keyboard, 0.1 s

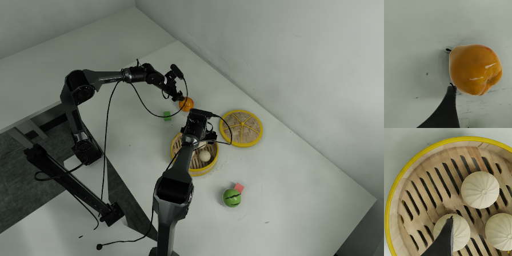R 33 840 502, 7 96 28, 97 0 -25, 78. L -66 827 744, 46 84 29, 52 0 -86, 77. Camera 977, 0 84 55, 100 0 0

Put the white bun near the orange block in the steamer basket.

R> x1
